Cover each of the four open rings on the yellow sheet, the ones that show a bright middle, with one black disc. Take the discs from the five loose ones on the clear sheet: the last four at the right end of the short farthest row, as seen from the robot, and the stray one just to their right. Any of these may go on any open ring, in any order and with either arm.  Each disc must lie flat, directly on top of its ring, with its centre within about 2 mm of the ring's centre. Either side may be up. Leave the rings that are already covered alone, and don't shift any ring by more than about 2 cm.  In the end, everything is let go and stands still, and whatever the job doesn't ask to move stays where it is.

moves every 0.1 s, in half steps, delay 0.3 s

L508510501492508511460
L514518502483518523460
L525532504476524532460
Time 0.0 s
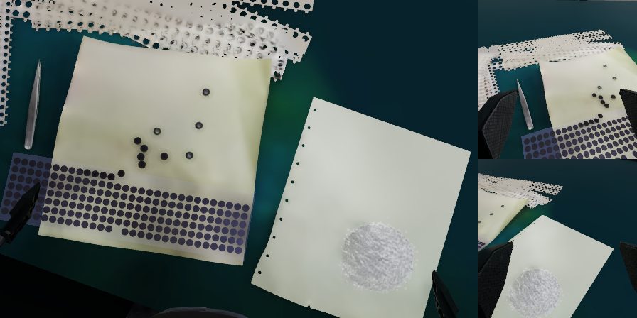C577 R568696265470525592595509529083e551700195 L435699294547532583588494453082e436706221

L529540504476524532470
L533548503474524530482
L533546503475524532494
L531546505475524534500
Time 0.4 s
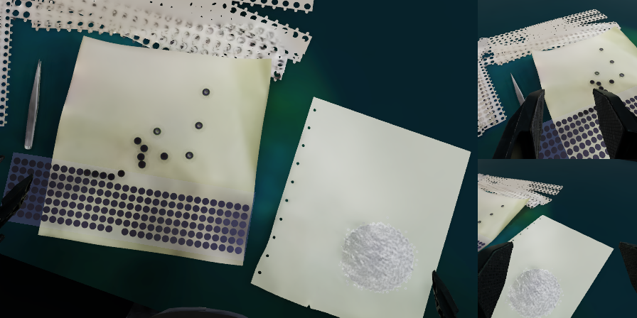C577 R568696265470525592595509529083e551700195 L438702295550545574583501444032e432703222

L531544507477524534500
L531544507476524532500
L529544506476522532500
L527546506476520532500
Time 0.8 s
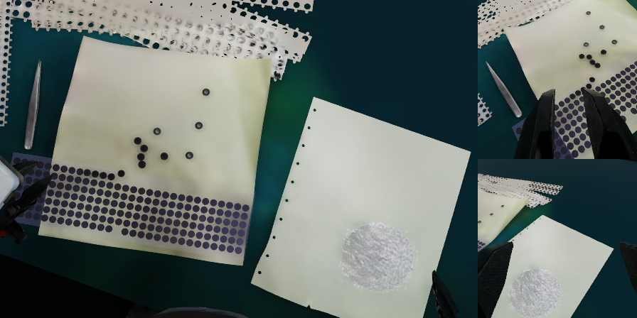C577 R568696265470525592595509529083e551700195 L445710296550565558572506431021e427698225

L527546504477522534500
L527546504475522534500
L525546504475522534500
L523548503475520534500
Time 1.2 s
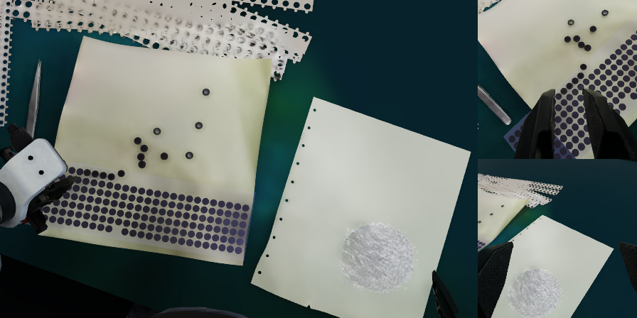C577 R568696265470525592595509529083e551700195 L452718297544580541559509420021e423693234

L521550503475520536500
L516546502477518534500
L512540502480516529500
L510534500484512525500
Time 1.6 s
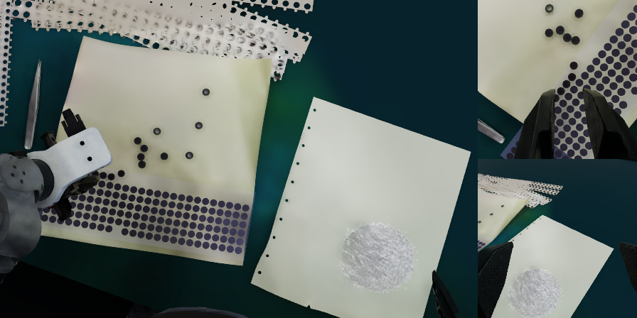C577 R568696265470525592595509529083e551700195 L458725298532592523544507411021e424689245

L505518503490508516500
L503512506494506513500
L503508510496506511500
L508506515498506510500
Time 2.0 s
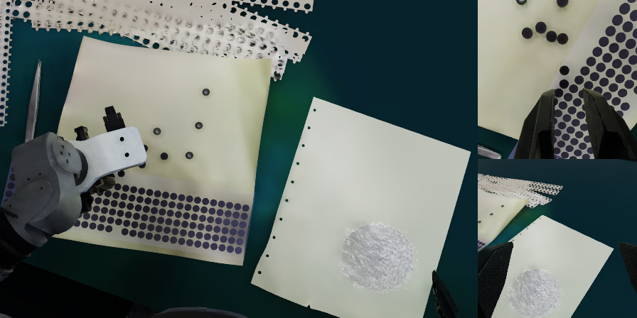C577 R568696265470525592595509529083e551700195 L462732297519598509533502406021e428686255

L506506513496506511500
L508506515498506510500e518484528
L508504515498506510500
L505502509497504507500
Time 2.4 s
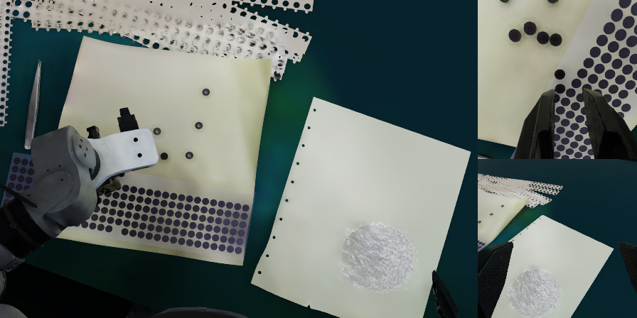C577 R568696265470525592595509529083e551700195 L463735297512599503529499404021e431686259

L501498508
L501492510
L504488514506498499500
L506488513506498497500
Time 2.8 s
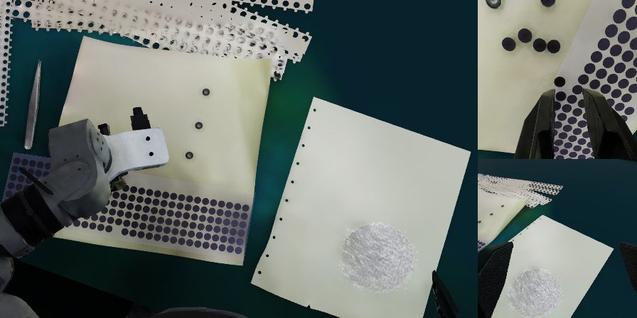C577 R568696265470525592595509529083e551700195 L464738297506600498525497403021e433684262

L506488515506498497500
L506490513
L503492510
L501496504
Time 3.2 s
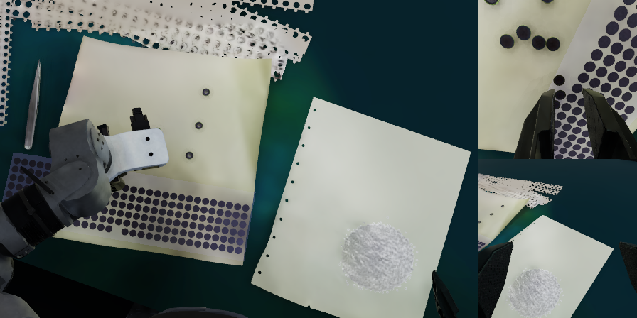C577 R568696265470525592595509529083e551700195 L464738297506600498526497403021e433684262

L500498502
hold
hold
hold
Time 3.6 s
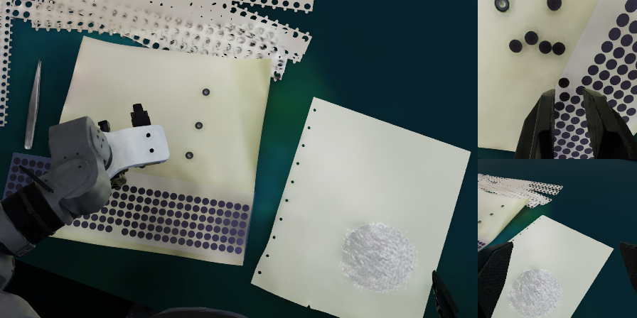C577 R568696265470525592595509529083e551700195 L464737298507600500526498403021e433684263

L498508502
L497514505
L495518505
L492520503
L494516501
L498514498
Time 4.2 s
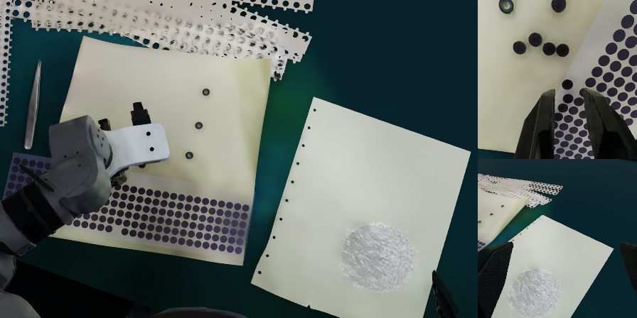C577 R568696265470525592595509529083e551700195 L464737299507600501526499403021e434684263

L498514498
L498512498500500500493
L498508498500500502493
L498504498498500502491
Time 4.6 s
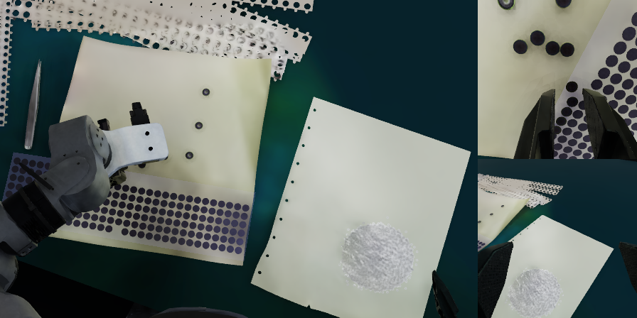C577 R568696265470525592595509529083e551700195 L464739300507600501526499403021e434685262

L497504496498500502495
L497502496498502500488
L498502498500502500491
L500500498500502500493
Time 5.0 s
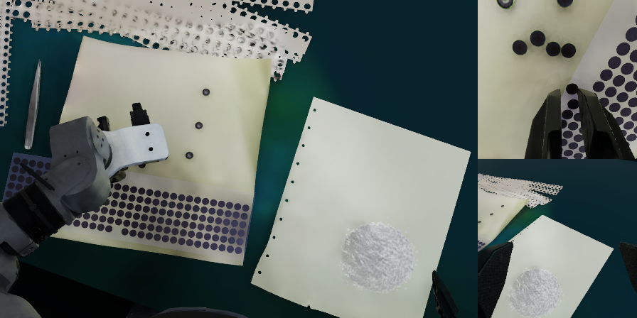C577 R568696265470525592595509529083e551700195 L464740300507600501526499404011e434686262

L497498496498500502493
L497498496498498502493
L496498499
hold
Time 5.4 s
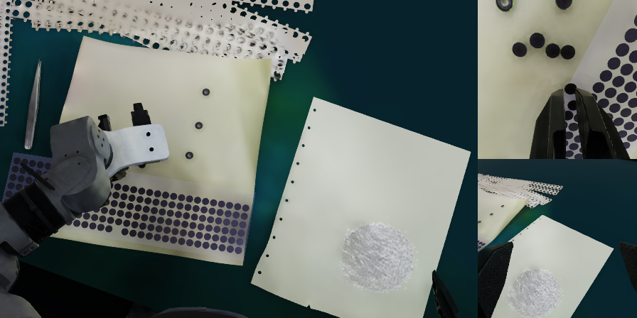C577 R568696265470525592595509529083e551700195 L464740300508600501525499403008e434686262

hold
hold
hold
hold
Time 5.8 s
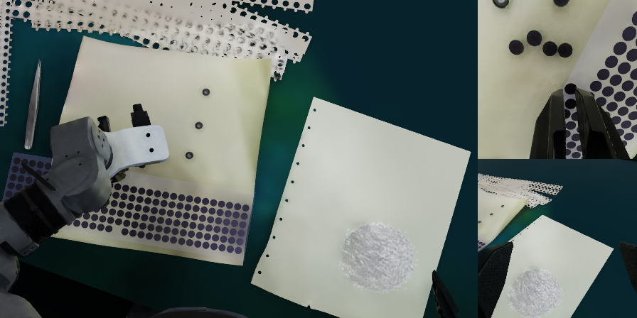C577 R568696265470525592595509529083e551700195 L464740299507600500526498403008e434686262

hold
L500492500
L500486500
L517482516503490493493
L533482529506478487493
L552484547508470485493
L557484556508468485493
L548490547506474487493
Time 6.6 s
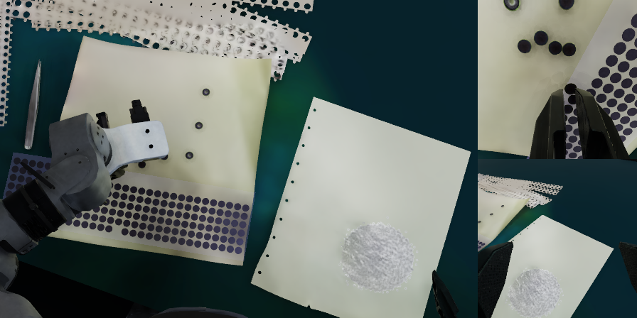C577 R568696265470525592595509529083e551700195 L465738301508600502529499404008e435685263

L544494548504474489493
L548496553506472487493
L548496547506476489493
L542500548506474489493
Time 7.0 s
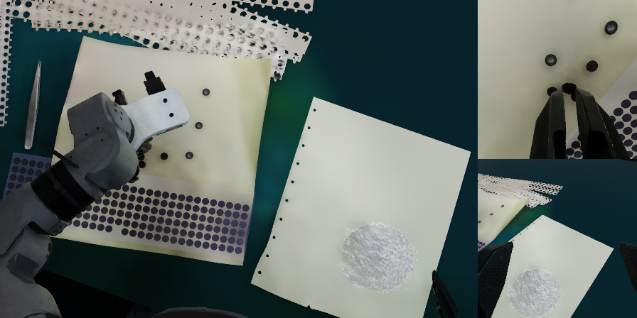C577 R568696265470525592595509529083e551700195 L473735309515599508544501410008e443687268

L542500550507476491493
L546500548506478489493
L523500531503486495493
L520504525503490495493
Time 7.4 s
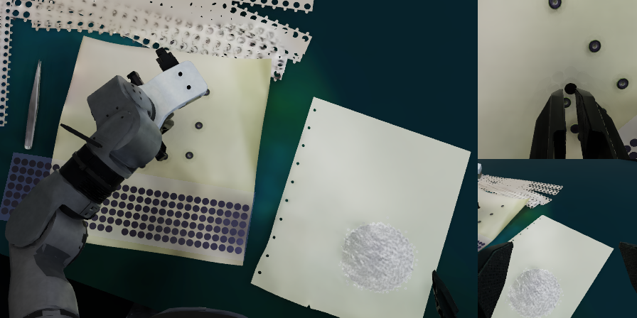C577 R568696265470525592595509529083e551700195 L481735318520597514556500417008e452687271

L524504525503492495493
L530504524503492493493
L523502521503492495493
L520502515504494497493
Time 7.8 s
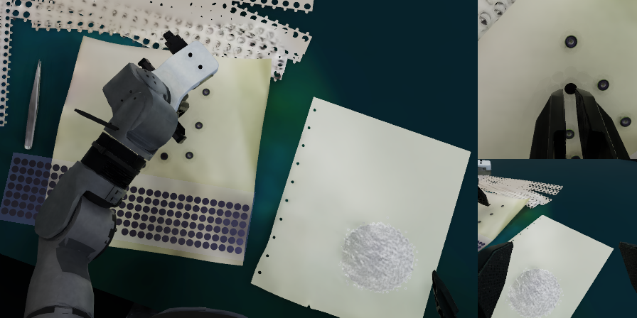C577 R568696265470525592595509529083e551700195 L486735324522596518564500424008e460686273

L520502513504496497493
L522500513503498495493
L522500513503498495493
L524500513503498495493
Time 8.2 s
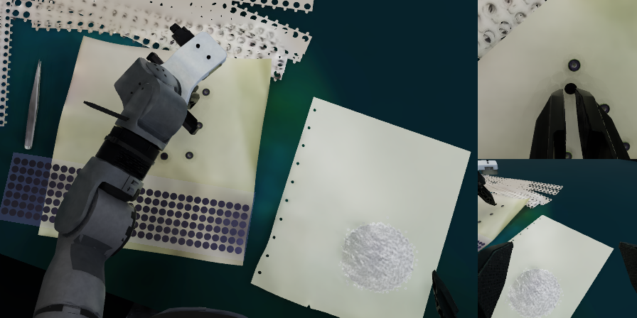C577 R568696265470525592595509529083e551700195 L488736327523595521569499428008e465684274

L519500507
L515498504
L510496500
L510496500
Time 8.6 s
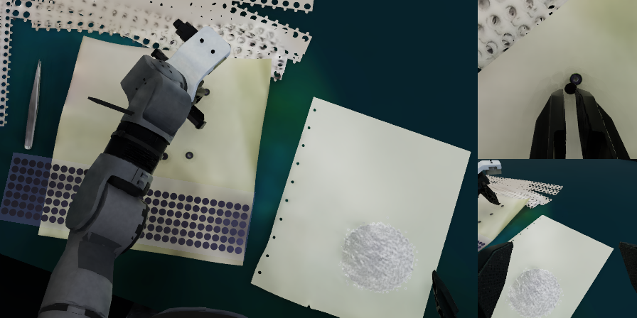C577 R568696265470525592595509529083e551700195 L490737329524594523571499430008e468682275

L512494500
L510498499
L508498501
L506498501
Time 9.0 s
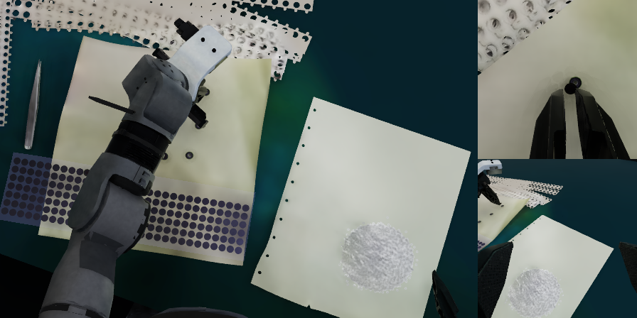C577 R568696265470525592595509529083e551700195 L491737329524594523572499430008e469682275

hold
hold
hold
hold
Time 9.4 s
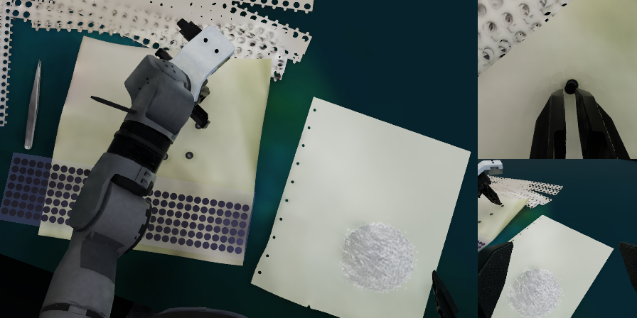C577 R568696265470525592595509529083e551700195 L492737329525594523571499429008e469682275

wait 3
L500506498
L502510498
L504512497
L501512496
L498508498
L498506498
hold
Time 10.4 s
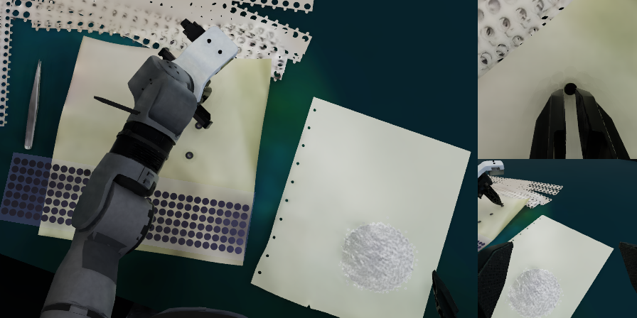C577 R568696265470525592595509529083e551700195 L492737330524594524570500429008e470682275

hold
hold
hold
L500500498498500500514
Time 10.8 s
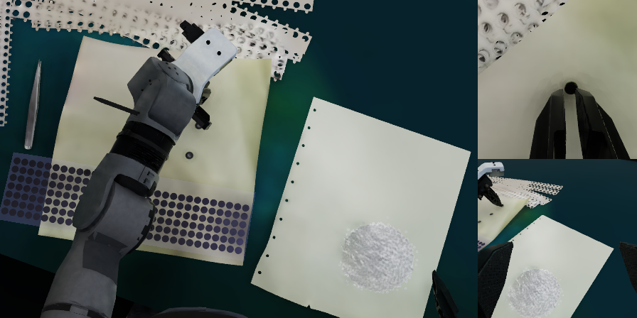C577 R568696265470525592595509529083e551700195 L492738329524594523570499429008e470681275

L500500500498500500508
L500502500498500500505
hold
Le496504499
Le496506499
Le496506499
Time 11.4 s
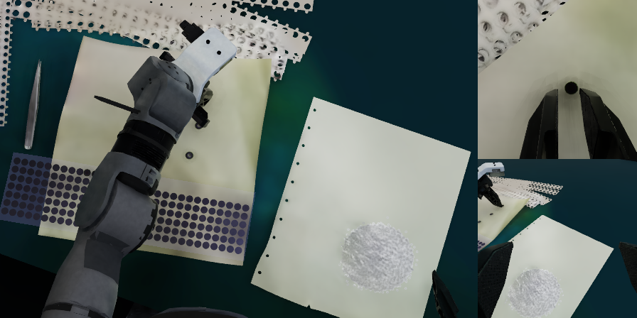C577 R568696265470525592595509529083e551700195 L492738329524594523571499429016e471681275

Le494506499
Le494506499
Le494506499
Le492506499
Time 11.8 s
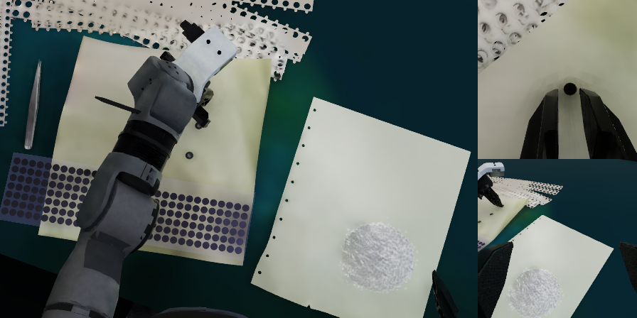C577 R568696265470525592595509529083e551700195 L492738329525594523571499429016e471681275

L500492500e492510499
L500484498e490510498
L481482485499514506505
L458488466494526513505
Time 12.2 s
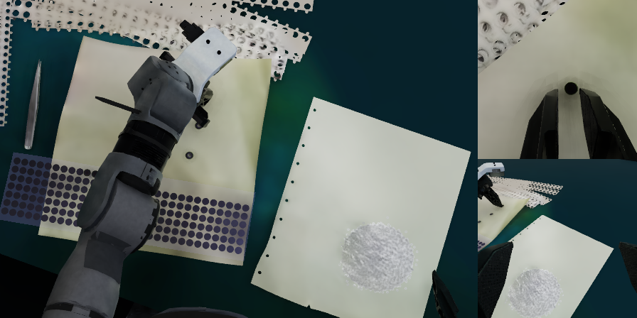C577 R568696265470525592595509529083e551700195 L492738329524594522571499429016e471681275

L442492452494534517500
L445492444494534515500
L453496446496528513500
L453498446496528511500
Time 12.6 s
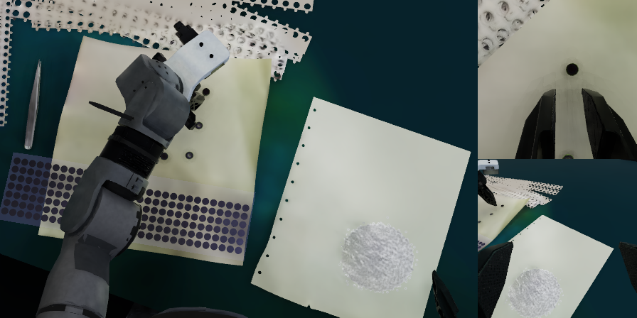C577 R568696265470525592595509529083e551700195 L488736326523596518564499423020e465685274

L449500443494530511500
L448502447494526511500
L452504447493528509500
L452506447493526509500
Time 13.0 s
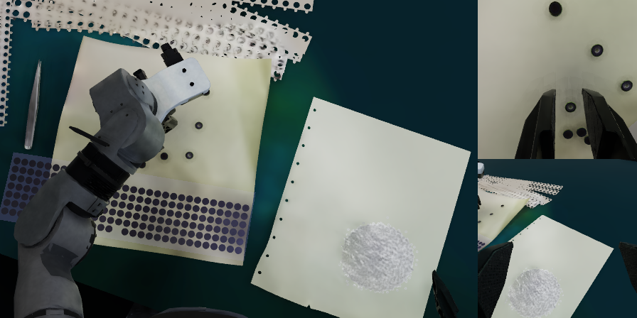C577 R568696265470525592595509529083e551700195 L479735317518598512549501413020e452688271

L446506451495524509500
L471502468497516505500
L474504476498512502500e468484487
L474506478496508503500e470482486
